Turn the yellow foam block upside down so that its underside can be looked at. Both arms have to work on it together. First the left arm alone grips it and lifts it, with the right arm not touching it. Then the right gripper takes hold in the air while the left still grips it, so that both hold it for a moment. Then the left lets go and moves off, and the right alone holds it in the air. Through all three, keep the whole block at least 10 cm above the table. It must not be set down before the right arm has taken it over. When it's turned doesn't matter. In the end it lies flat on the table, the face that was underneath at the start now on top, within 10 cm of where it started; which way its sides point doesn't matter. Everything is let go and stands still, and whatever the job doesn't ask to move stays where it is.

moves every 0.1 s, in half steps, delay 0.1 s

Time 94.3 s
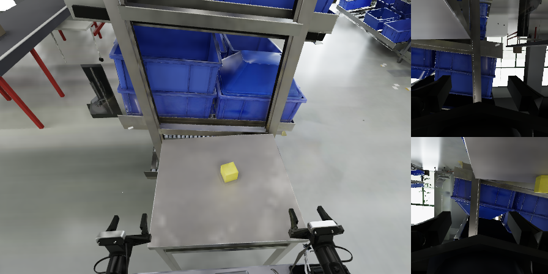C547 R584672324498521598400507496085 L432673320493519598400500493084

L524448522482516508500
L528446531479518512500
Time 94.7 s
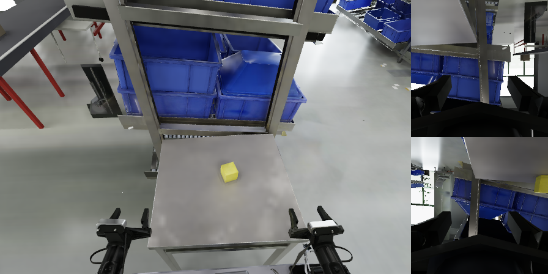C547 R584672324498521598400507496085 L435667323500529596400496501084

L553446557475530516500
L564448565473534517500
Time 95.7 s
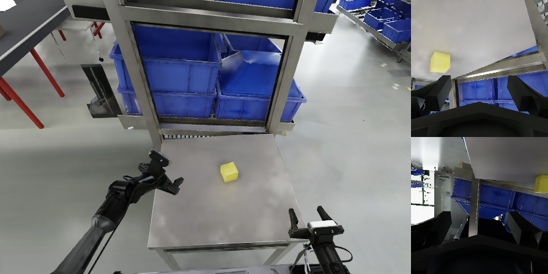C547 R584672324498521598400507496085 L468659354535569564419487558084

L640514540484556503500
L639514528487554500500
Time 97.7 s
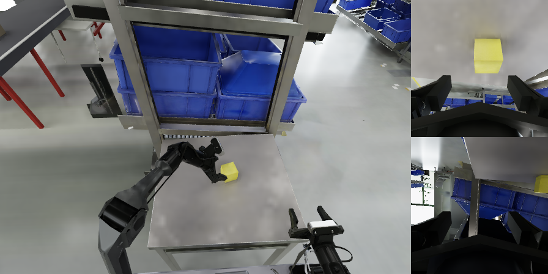C547 R584672324498521598400507496085 L512673366560577521467499595084

hold
hold
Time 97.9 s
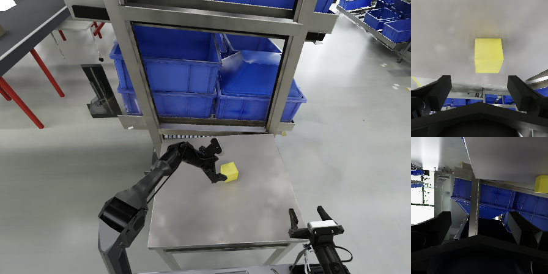C547 R584672324498521598400507496085 L512673366560577521468500595084

L505524515
L512548530
L521568541
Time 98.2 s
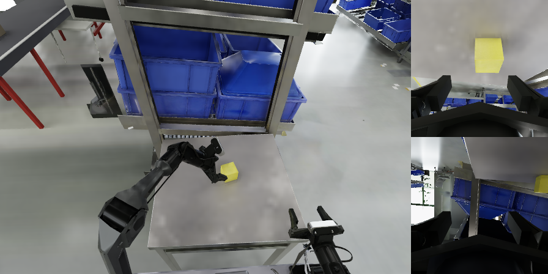C547 R584672324498521598400507496085 L512674366560577521468500595084

L528580546
L532574540
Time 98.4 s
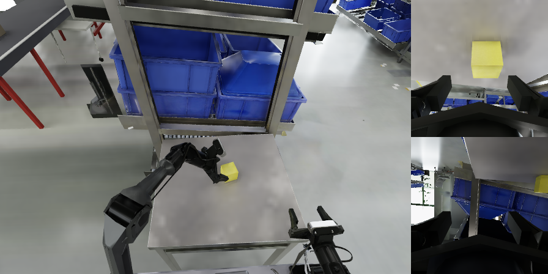C547 R584672324498521598400507496085 L514679369560577520469500595084

L537562531
L535548523
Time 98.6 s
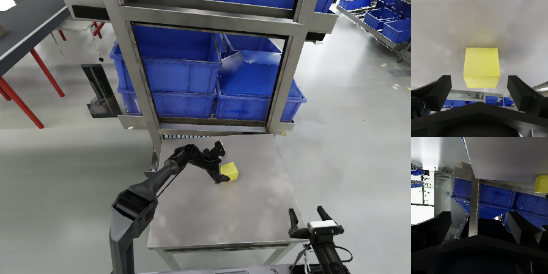C547 R584672324498521598400507496085 L516685372560577520468501595084

L533538518
L525530515
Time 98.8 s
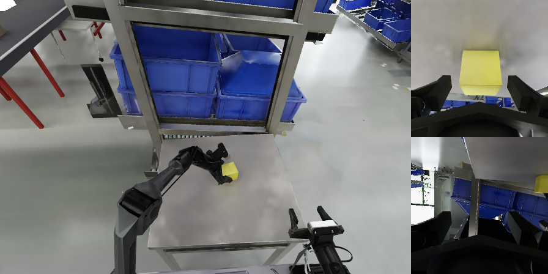C547 R584672324498521598400507496085 L519689373560577520468501595084

L519522513
L511514510503498501463
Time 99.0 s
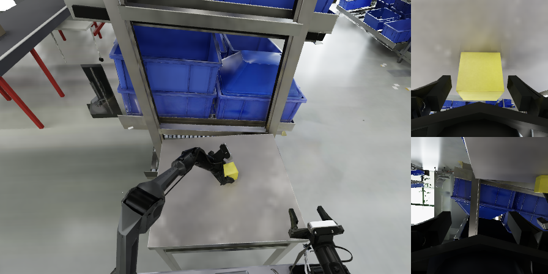C547 R584672324498521598400507496085 L521692374560577520468501595084

L506506508503498501463
L503502505503498501477
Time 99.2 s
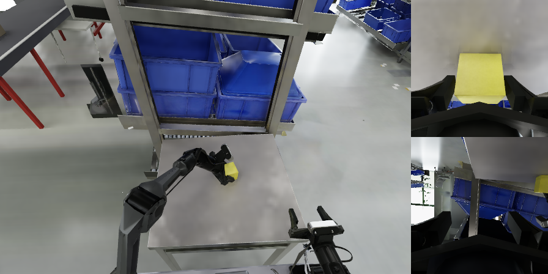C547 R584672324498521598400507496085 L522693374560577520468501595064

L501500506503498501492
L501500506503498501492
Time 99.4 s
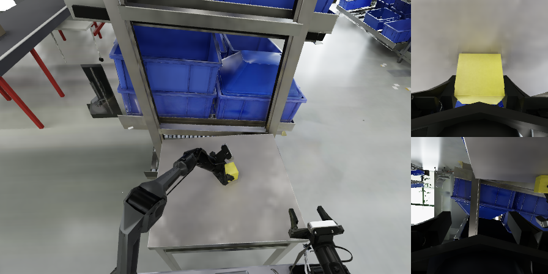C547 R584672324498521598400507496085 L522693374560577520468501595056

L501502506503498501493
L500502504
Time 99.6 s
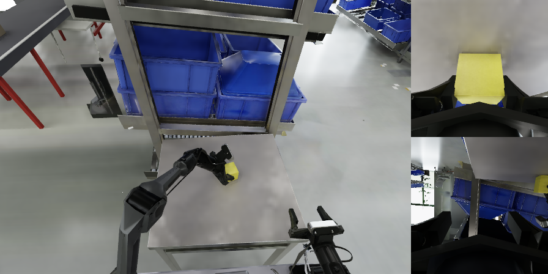C547 R584672324498521598400507496085 L522693374560577520468500595055

R500500500496502502500 L500472500496496497490
R502502499493502503500 L500440496490492493490
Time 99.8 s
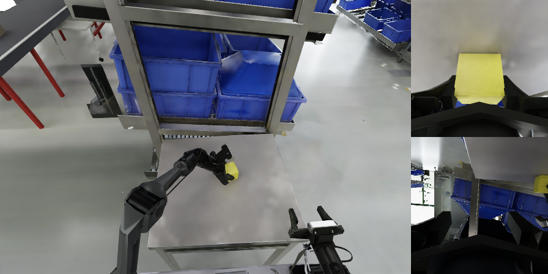C547 R584672324498521598400507496085 L522693375560577521468499595055

R502500499493502503500 L498438492489492492490
R501496502490504507500 L500428482481488487504
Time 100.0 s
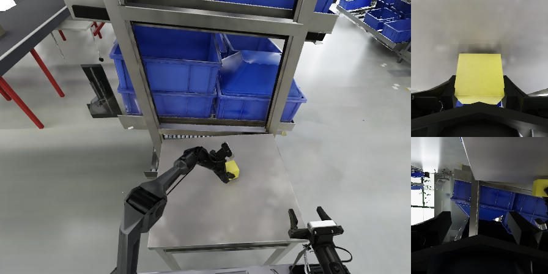C547 R583674324498523597400505496085 L523689375561577521465502594055

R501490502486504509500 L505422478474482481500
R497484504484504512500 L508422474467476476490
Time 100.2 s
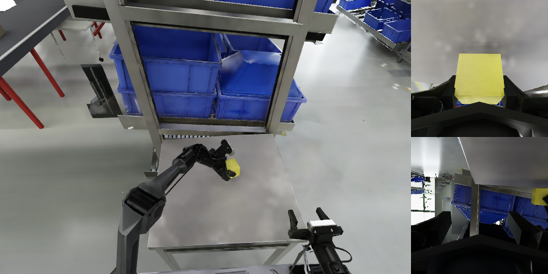C547 R584675324498527596400504497085 L523685374562576519463507592055

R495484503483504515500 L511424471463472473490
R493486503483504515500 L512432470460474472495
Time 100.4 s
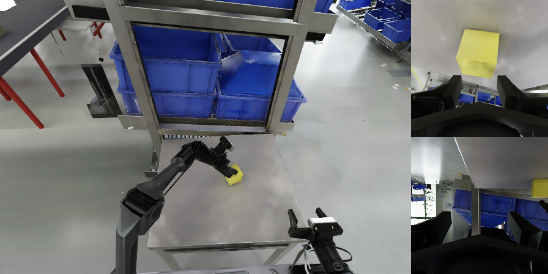C547 R583675324498532595400500498085 L525679372565574517457517589049

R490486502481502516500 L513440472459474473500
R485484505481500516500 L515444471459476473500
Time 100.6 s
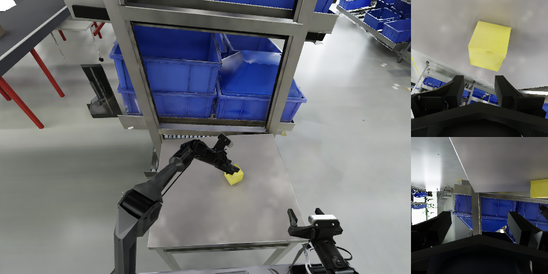C547 R583675324497537593400495499085 L526675370568571516451529582046

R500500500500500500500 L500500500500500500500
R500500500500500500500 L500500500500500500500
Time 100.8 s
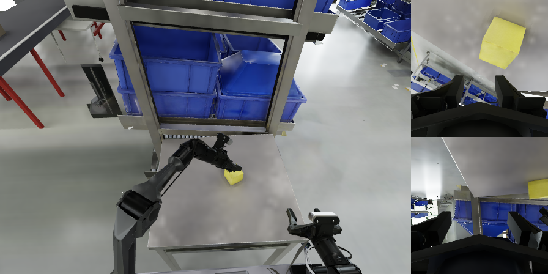C547 R582675324496542591400491499085 L528672369571569514448538576047

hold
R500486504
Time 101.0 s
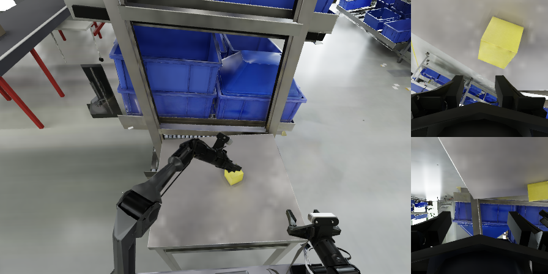C547 R582676323496543590400491499085 L527672369570570514448536578047

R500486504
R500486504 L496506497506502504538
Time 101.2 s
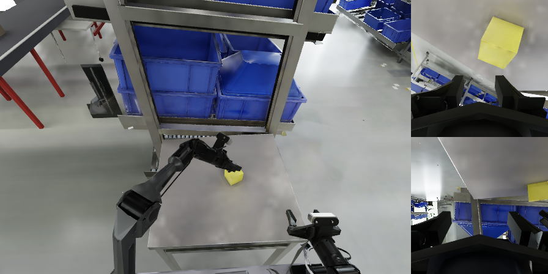C547 R582676323496543590400491499085 L527672369570570514448536577047

R500484504 L488516499513504509538
R500484504 L479528499524508518524
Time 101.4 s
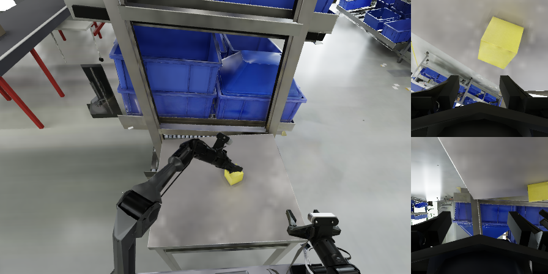C547 R582676323496543590400492499085 L527673369570570515448536577070

R501486502 L473532499533512522505
R501490502 L474530501536512525500
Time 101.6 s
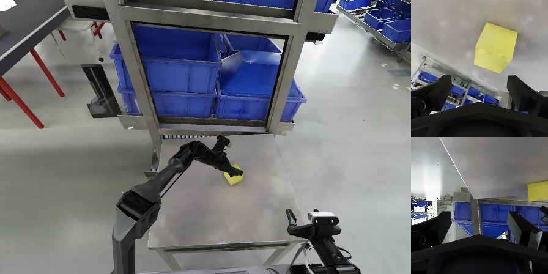C547 R582676324496542590400492499085 L525676369567572517448529580084

R501494502 L475530503538512524500
L483532506534512522500
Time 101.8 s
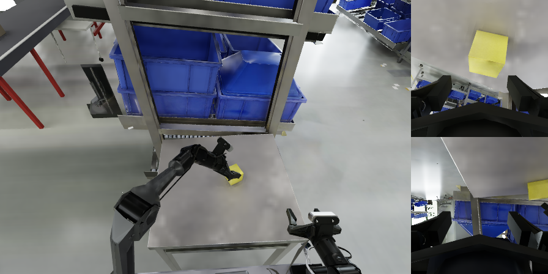C547 R582675324496542591400492499085 L524679369563575521449519584084

L487536510532512521500
L503542516523508516500
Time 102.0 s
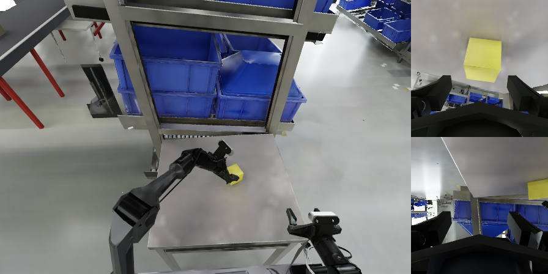C547 R582675324496542591400492499085 L522682369560576525451509587084

L516548519516504510500
L520550519510502507500
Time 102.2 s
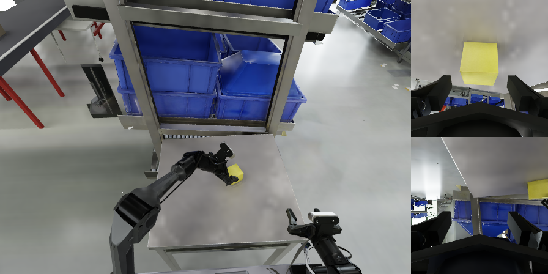C547 R582675324496542591400492499085 L523684370558576528453503588084

L522548518507502506500
L517534518506502504500
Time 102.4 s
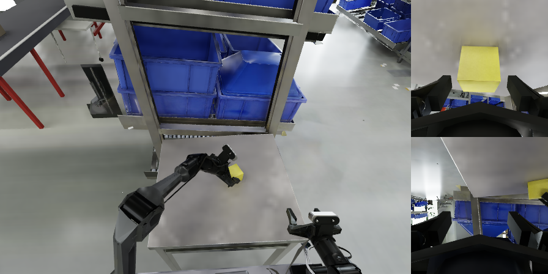C547 R582675324496542591400491499085 L525690370557577529453502588084

L515520517507502501500
L510510511504502500500
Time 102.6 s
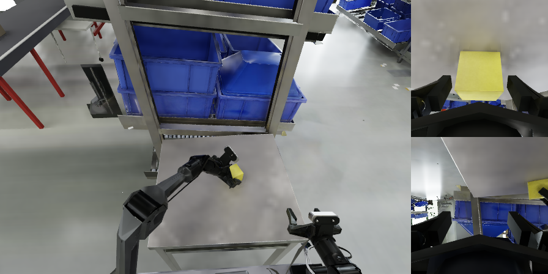C547 R582675324496542591400492499085 L526692371556578529453502588084

L506502504502502499500
L504498503
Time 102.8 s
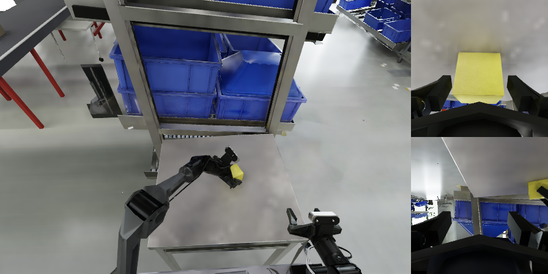C547 R582675324496542591400492499085 L527693371557577528453502588084

hold
hold
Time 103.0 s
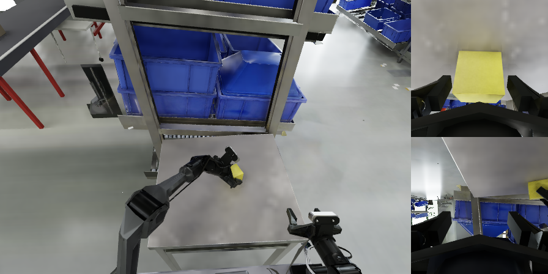C547 R582675324496542591400492499085 L527692372557577528453502588084

hold
L498502501503502501464
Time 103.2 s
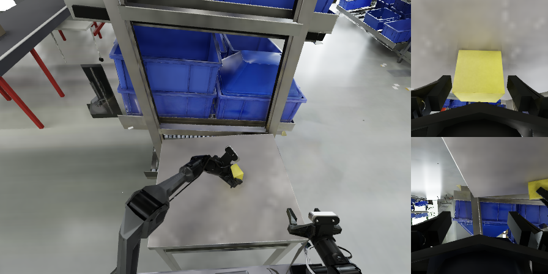C547 R582675324496542591400492499085 L528692372557577529453502588084

L498502501503502501464
L498502501501500502477
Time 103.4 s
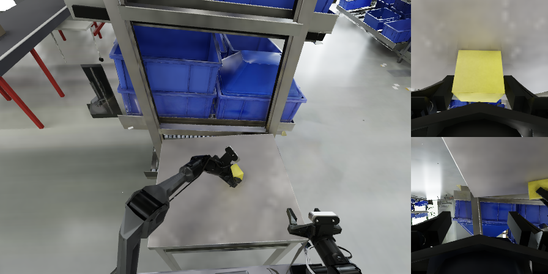C547 R582675324496542591400492499085 L528692372557577529454501589057

L498502501501500502491
L498502501500498500492
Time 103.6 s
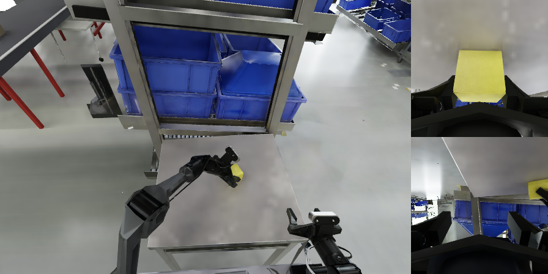C547 R582675324496542591400492499085 L528692372557577529454501589056

L500500500500500500493
R497500499496500502500 L498472496496496495490
R496500500494500505500 L498442492489494492490
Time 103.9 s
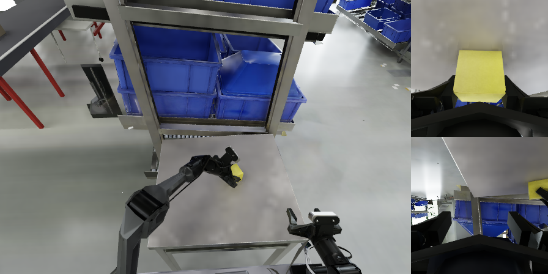C547 R582674324496542591400492499085 L528692372557577528454501589055

R495500498494500505500 L498440492489494492490
R492504497490500507500 L500424487484488485490
